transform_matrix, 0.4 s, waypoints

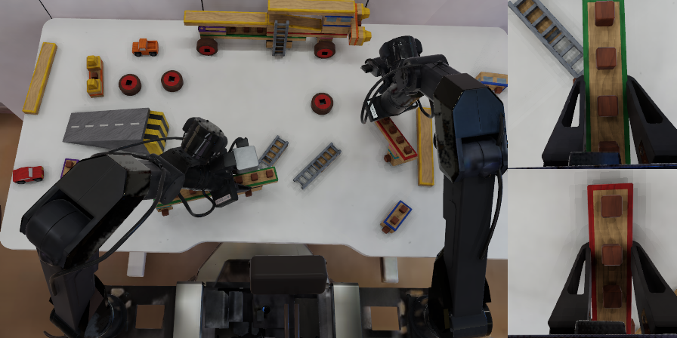R 446 -260 32, 16 5 -99, 33 -95 0, 31. L 266 51 89, 16 -61 -78, -97 -24 -1, 31. Camera -1 33 954, 32 0 -95, 0 -100 0
right matrix: 0.932 0.326 0.156 0.446 0.322 -0.945 0.050 -0.260 0.164 0.004 -0.986 0.032; gripper: 0.031
left matrix: 0.181 -0.971 0.157 0.266 -0.755 -0.240 -0.610 0.051 0.630 -0.009 -0.776 0.089; gripper: 0.031

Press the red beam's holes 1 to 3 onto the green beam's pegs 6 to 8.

right matrix: 0.933 0.326 0.156 0.446 0.321 -0.946 0.051 -0.260 0.164 0.002 -0.986 0.032; gripper: 0.000
left matrix: 0.050 -0.998 0.035 0.221 -0.776 -0.061 -0.628 0.029 0.629 0.004 -0.777 0.077; gripper: 0.000
